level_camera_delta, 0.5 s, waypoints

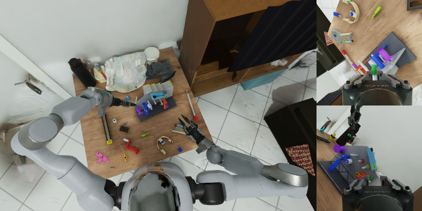R 131 1049 319, -61 7 79, 51 -72 46, 28. L -165 1045 404, 65 74 15, -73 56 39, 11. Camera 1264, -1 93 36, 100 1 0

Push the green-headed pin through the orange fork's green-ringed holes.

R478518468548512459501 L641484453490474443489
